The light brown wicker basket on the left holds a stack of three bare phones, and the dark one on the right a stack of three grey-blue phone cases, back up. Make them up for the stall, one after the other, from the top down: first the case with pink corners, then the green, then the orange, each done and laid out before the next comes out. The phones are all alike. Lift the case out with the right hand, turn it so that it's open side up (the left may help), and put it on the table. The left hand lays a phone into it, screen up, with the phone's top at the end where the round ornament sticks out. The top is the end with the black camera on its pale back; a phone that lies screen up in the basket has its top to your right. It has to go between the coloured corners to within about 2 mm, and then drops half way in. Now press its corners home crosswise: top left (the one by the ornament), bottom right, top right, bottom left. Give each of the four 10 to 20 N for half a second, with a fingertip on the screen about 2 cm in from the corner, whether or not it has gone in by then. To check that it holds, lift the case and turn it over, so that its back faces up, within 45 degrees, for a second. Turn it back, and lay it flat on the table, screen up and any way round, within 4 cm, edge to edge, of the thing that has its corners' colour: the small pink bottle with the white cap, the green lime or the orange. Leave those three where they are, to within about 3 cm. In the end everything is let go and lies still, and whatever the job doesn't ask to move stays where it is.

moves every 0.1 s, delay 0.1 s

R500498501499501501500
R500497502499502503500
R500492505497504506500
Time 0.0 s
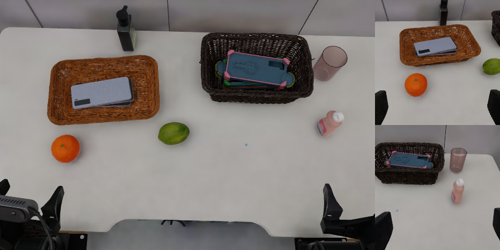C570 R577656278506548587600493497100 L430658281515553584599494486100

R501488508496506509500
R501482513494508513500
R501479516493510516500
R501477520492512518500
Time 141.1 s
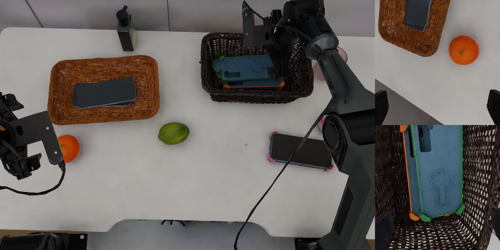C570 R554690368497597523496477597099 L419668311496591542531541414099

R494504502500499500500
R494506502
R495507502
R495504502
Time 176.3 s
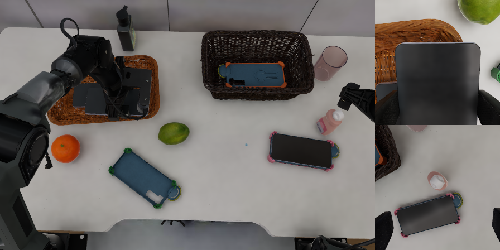C570 R597670323509595530590505457098 L466701340516599496493498400075

L517495473505512498490
L519496466505514498490
L515495476504510499490
L513496475504510499490
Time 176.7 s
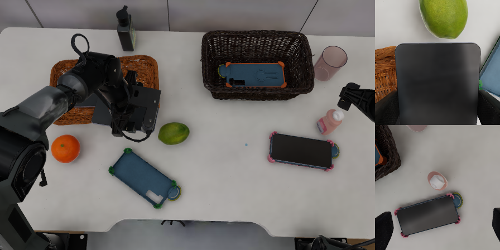C570 R597670323509595530590505457098 L471702329517599496479500402075

L513497471504512498490
L514498463504515498490
L511497474503511498490
L508498473504510498490
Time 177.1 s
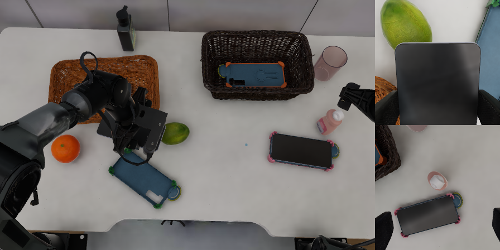C570 R597670323509595530590505457098 L474702319517598495466501406075

L507499469504512498490
L507501462505515498490
L505500473504511499490
L504504475504510498490
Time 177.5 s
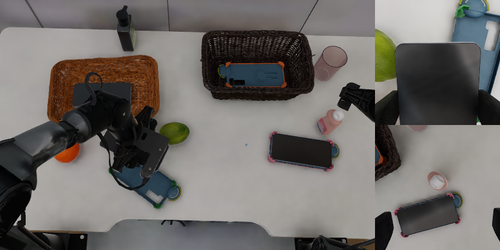C570 R597670323509595530590505457098 L475704307517598495453504412075

L503508475504510498490
L502511473503510498490
L502507482503507499490
L502508489503505498490
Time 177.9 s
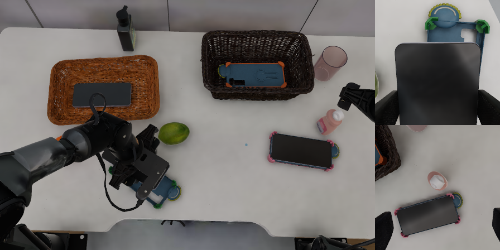C570 R597670323509595530590505457098 L475708299517598494445505417075

L502509494503504498490
L501510494502503498490
L501510494502503499490
L500510495
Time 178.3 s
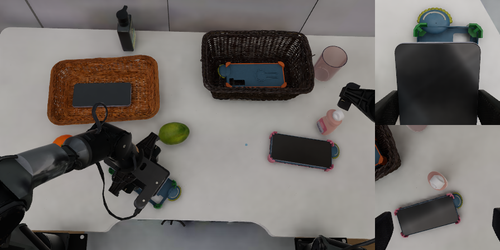C570 R597670323509595530590505457098 L476711297519598496442507419075

L500507497
L500506498
L500507499
L499508499
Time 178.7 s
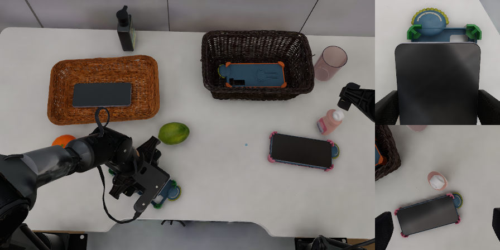C570 R597670323509595530590505457098 L476713296519598496441508419075

L499509499
L499506500
L500503500
hold
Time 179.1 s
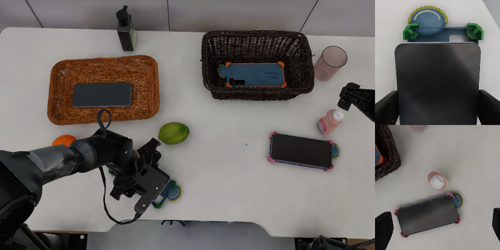C570 R597670323509595530590505457098 L476715296519598496441508419075

hold
hold
L502502498
L504504497
L505505496
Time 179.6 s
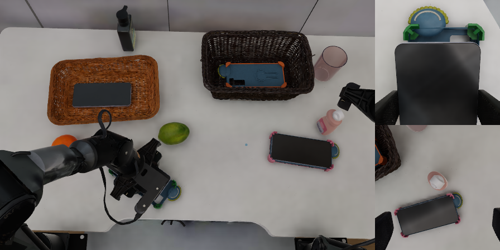C570 R597670323509595530590505457098 L476716295519598496441508420075

L505505496500501500490
L505505496
L505505496
L503503497
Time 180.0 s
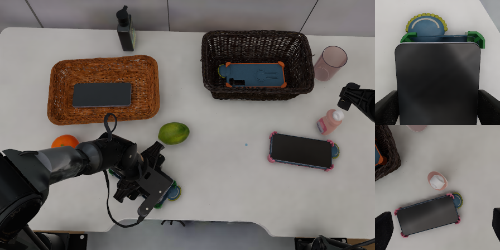C570 R597670323509595530590505457098 L478718294519598496440508421075

L501502499
hold
hold
hold
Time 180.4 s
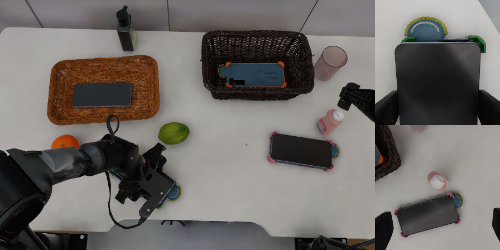C570 R597670323509595530590505457098 L478718294519598496440508421075

hold
L499502498
L497503497
L497504497
L498503497
L498503497
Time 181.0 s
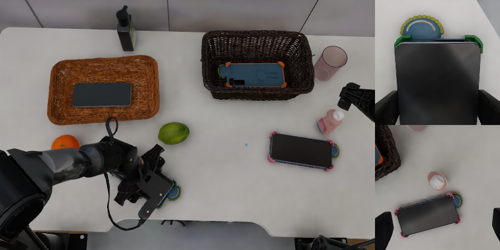C570 R597670323509595530590505457098 L477719293519598496441508420075

L498503497
L498502497
L499501498
L499501498
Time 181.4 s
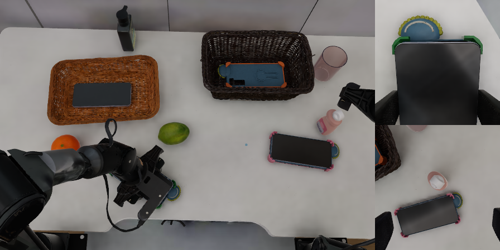C570 R597670323509595530590505457098 L477720293519598497441509420075

L499501498
L499501498
hold
hold
hold
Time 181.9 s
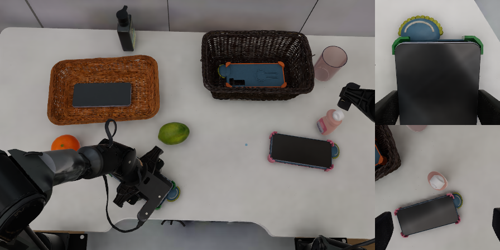C570 R597670323509595530590505457098 L477720292519598496440509420075

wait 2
L500500500500500500516
L500500500500500500516
L500500500500500500513
hold
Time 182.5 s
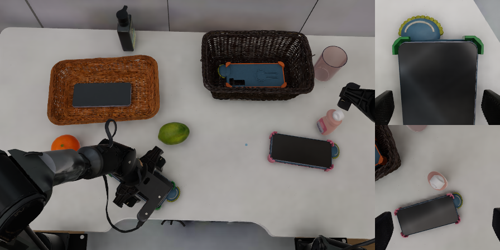C570 R597670323509595530590505457098 L477720292519598496440509420089

hold
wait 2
L500493500500500501500
L500486500500500503500
L500477501501500507500
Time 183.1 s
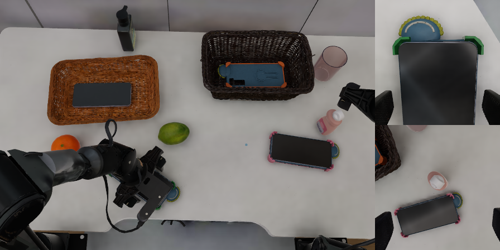C570 R597670323509595530590505457098 L477719292518598497441508420089

L499471501502500512500
L497472501502500515460
L496475502502499517460
L496484502502499512460
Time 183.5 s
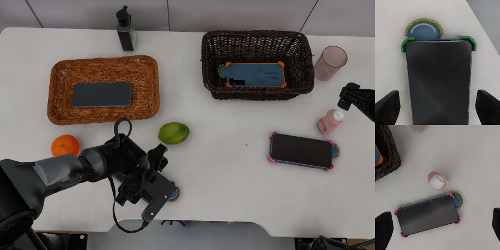C570 R597670323509595530590505457098 L477711292505600499439502421057

L497491502501499507460
L497496502501499503460
L498497502501499501473
L499497502501500501492
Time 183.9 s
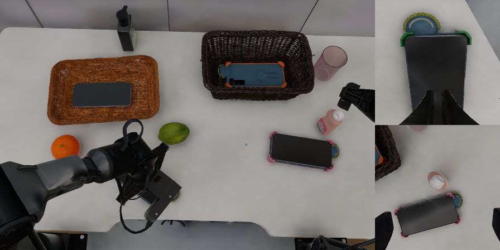C570 R597670323509595530590505457098 L477709292500600500440500420000

L499497502
L499497501
L500498501
L501498501
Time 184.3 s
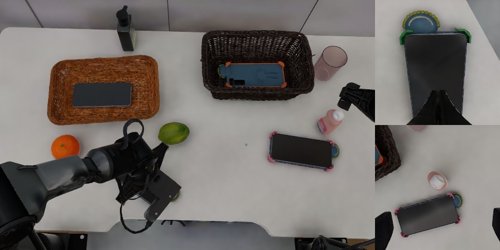C570 R597670323509595530590505457098 L476709292498600500439499421000

L501498501
hold
hold
hold
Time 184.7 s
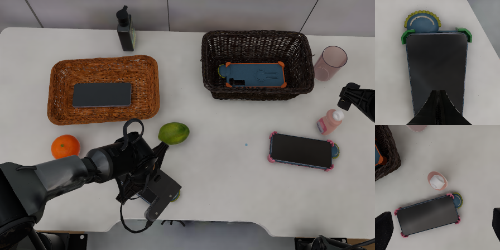C570 R597670323509595530590505457098 L477708293499600501439500421000

hold
L511510498
L522520497500499500500
L530528496
L534531497
L524528499
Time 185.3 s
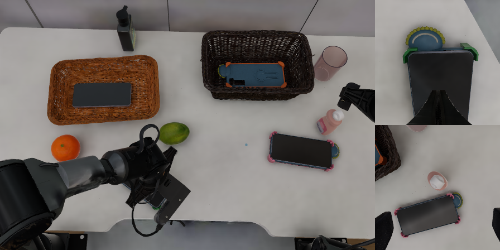C570 R597670323509595530590505457098 L484715290497600500439498420000

L513525500
L504523500
L501523500
L499518499
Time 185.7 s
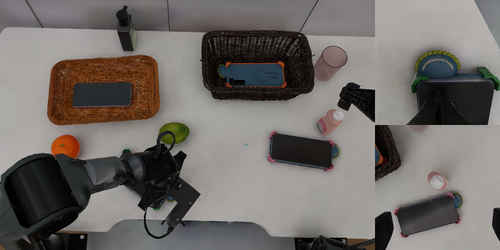C570 R597670323509595530590505457098 L487721291498600501440499420000

L499516499
L498514498
L498514498
L498514498
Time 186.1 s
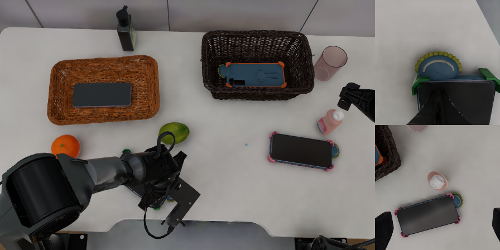C570 R597670323509595530590505457098 L487721291498600501440500420000

L498514498
L500504499
L501494500
L486493504
L472492509
L464493510
L458498510
L457501511
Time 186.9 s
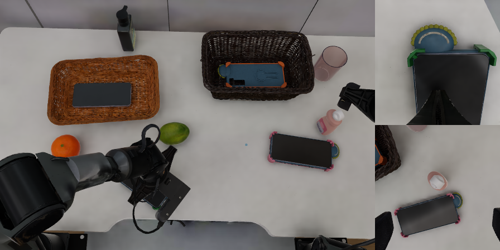C570 R597670323509595530590505457098 L478717294499600501441500420000

L456502512
L468502509
L469504510
L466505512
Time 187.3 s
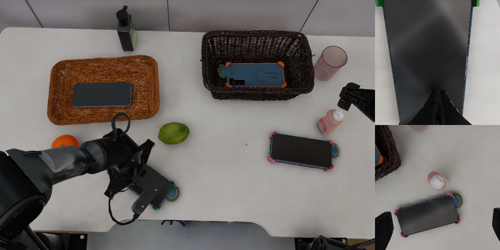C570 R597670323509595530590505457098 L466717297498600499441498419000

L464506512
L473510508
L483515504
L491515501
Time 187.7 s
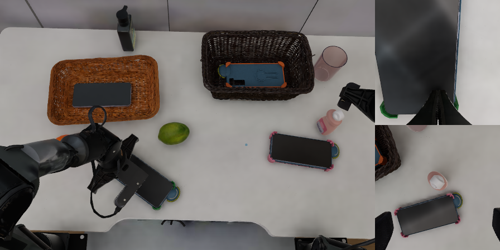C570 R597670323509595530590505457098 L457719301499600500441499419000

L494515499
L496511498
L496510498
L496509498
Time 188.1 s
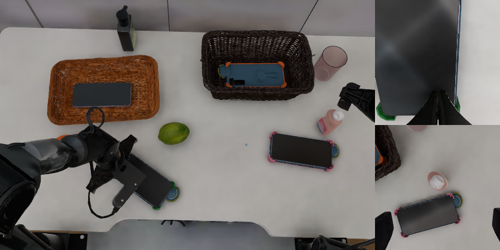C570 R597670323509595530590505457098 L457721301499600501440500420000

L496509498
L496509498
L496507498
L497500499
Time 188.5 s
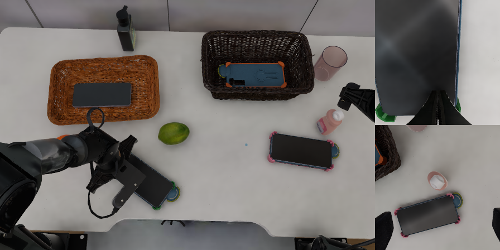C570 R597670323509595530590505457098 L457721301500600501440500420000

L497494500
L509492491
L522490483
L528489481
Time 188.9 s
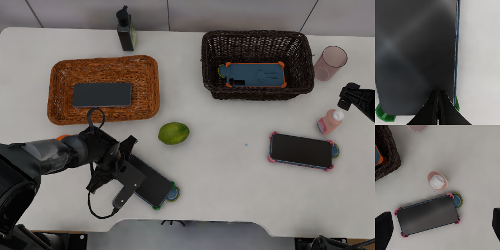C570 R597670323509595530590505457098 L459720299499600500439500420000

L531492479
L533494477
L536496475
L525497482
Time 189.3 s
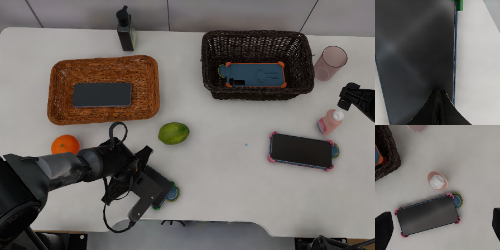C570 R597670323509595530590505457098 L470718292500600501439501421000

L525500482
L528502479
L528503479
L519507484
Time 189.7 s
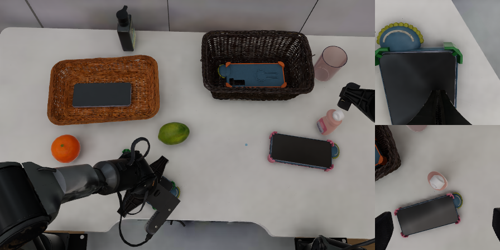C570 R597670323509595530590505457098 L479719285500600502439501421000

L510512489
L504513494
L503513497
L503510498
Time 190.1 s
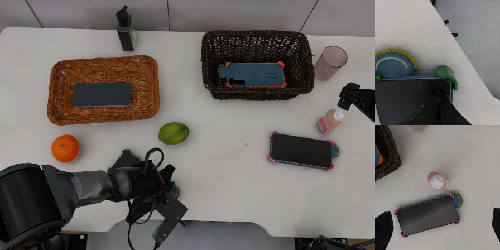C570 R597670323509595530590505457098 L480721283497600500439499421000

L503509499
L503509499
L503509499
L503509499
L503509499
L504501499
L505493500
L496491511
L486490523
L481490528
L477492531
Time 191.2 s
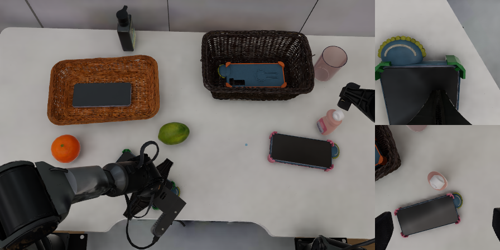C570 R597670323509595530590505457098 L477719288499600501441500420000

L475494532
L474496534
L481496525
L480498525
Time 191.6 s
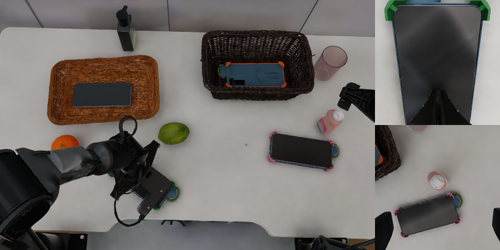C570 R597670323509595530590505457098 L470718299499600501441500419000

L478500528
L476502529
L482507520
L488512510
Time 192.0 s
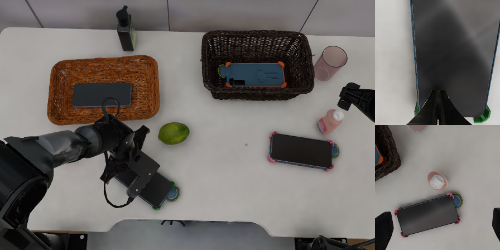C570 R597670323509595530590505457098 L463719308499600501441500419000

L494514504
L498515502
L499511502
L499510502
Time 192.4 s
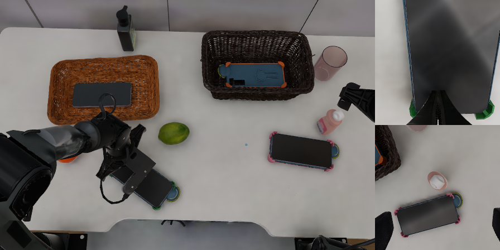C570 R597670323509595530590505457098 L462721308498600499440498420000

L499510502
L499510502
L499510502
L499510502
L500502503
L501493504
L506486500500499500540
L510480496500499500540
L518466486500499500540
L524455477500499500540
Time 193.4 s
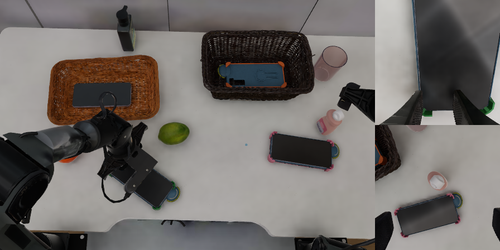C570 R597670323509595530590505457098 L465716307499600500440500420044

L524449470500499500540
L522448466499499500540
L515457470499499501524
L509466475499499501509
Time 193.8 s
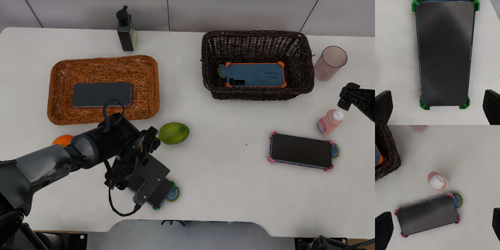C570 R597670323509595530590505457098 L472700298499600501440500420098

L504479484
L501489492
L501494497
L501496499
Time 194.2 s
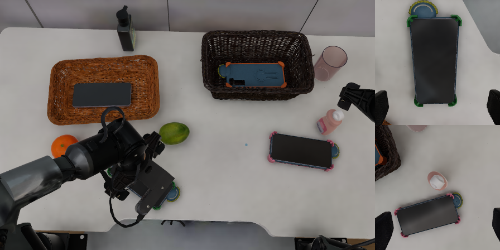C570 R597670323509595530590505457098 L473696294498600500441499420099

L501496499
L501496499
L501496499
L500498499
hold
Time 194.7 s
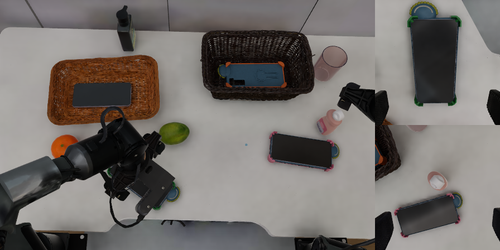C570 R597670323509595530590505457098 L473695294498600500441499420099

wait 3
L501508501
L502517501
L502531502
L502542503
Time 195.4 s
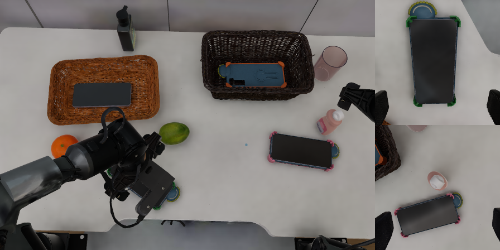C570 R597670323509595530590505457098 L473698294498600500441498420099

L502545503
L501543503
L501538502
L500533501
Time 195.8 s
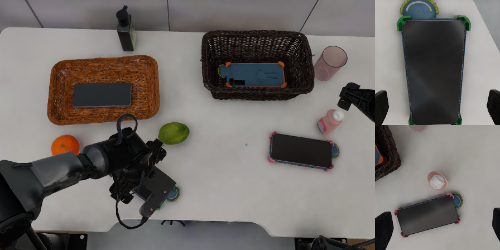C570 R597670323509595530590505457098 L473712294497600500441498420099

L500527501
L499523501500501499500
L499518501
L499515500
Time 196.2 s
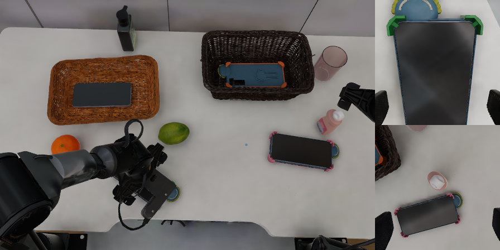C570 R597670323509595530590505457098 L474718294498600500440499420099

L499514500
L499514500
L499514499
L499514499
